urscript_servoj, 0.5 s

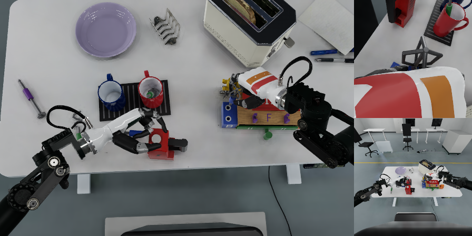R joints 62 -35 8 74 -79 8 -4, 472 -128 140, -12 61 -78, 90 39 17, 16, tips -50 111 194, -57 151 212, -55 106 159, -75 108 152, -96 111 146. L joints -29 40 -41 -92 51 -19 -9, 339 64 274, -31 -91 27, 89 -37 -26, 31, tips 34 110 188, 39 174 197, 42 129 142, 58 138 132, 77 146 123. Camera 166 35 1075, 26 -1 -97, -3 -100 0
servoj([1.0894, -0.6060, 0.1347, 1.2929, -1.3762, 0.1338, -0.0766]) # right
rq_move(214) # right
set_thumb([-0.050, 0.111, 0.194]) # right
set_index([-0.057, 0.151, 0.212]) # right
set_middle([-0.055, 0.106, 0.159]) # right
set_ring([-0.075, 0.108, 0.152]) # right
set_little([-0.096, 0.111, 0.146]) # right
servoj([-0.5035, 0.6948, -0.7078, -1.6142, 0.8970, -0.3315, -0.1656]) # left
rq_move(178) # left
set_thumb([0.034, 0.110, 0.188]) # left
set_index([0.039, 0.174, 0.197]) # left
set_middle([0.042, 0.129, 0.142]) # left
set_ring([0.058, 0.138, 0.132]) # left
set_little([0.077, 0.146, 0.123]) # left

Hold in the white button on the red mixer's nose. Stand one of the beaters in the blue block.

servoj([1.0762, -0.5954, 0.1357, 1.2841, -1.3832, 0.1245, -0.0711]) # right
rq_move(255) # right
set_thumb([-0.050, 0.110, 0.194]) # right
servoj([-0.1414, 0.7573, -0.7677, -1.7246, 0.7512, -0.1932, -0.2605]) # left
rq_move(181) # left
